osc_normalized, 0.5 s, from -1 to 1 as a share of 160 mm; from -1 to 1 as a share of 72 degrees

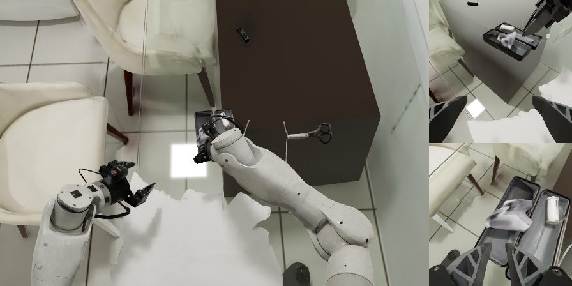R 542 37 78, 44 27 -85, 52 -86 0, 20. L 446 234 115, 53 -53 -66, -71 -70 -1, 82. Camera 72 13 1181, 40 1 -92, -3 -100 -2

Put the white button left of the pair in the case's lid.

[-0.700, 0.335, -0.039, -0.070, 0.100, 0.143, 0.53, 0.003, 0.021, 0.004, 0.020, 0.029, -0.053, -1.00]
